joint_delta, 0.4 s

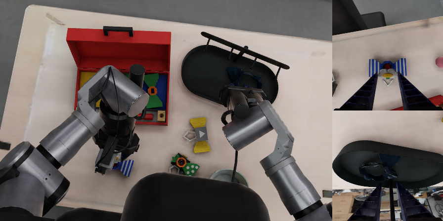R joints -24 -23 35 -83 -6 57 133, 447 -156 67, 46 1 -89, -3 100 0, 33. L joints -31 19 -33 -75 41 109 -118, 199 164 75, -53 9 -84, 16 99 0, 43. Camera 137 10 1222, 18 2 -98, 14 -99 0

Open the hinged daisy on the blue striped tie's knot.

R500500500500500500500501 L497500499509500499501514
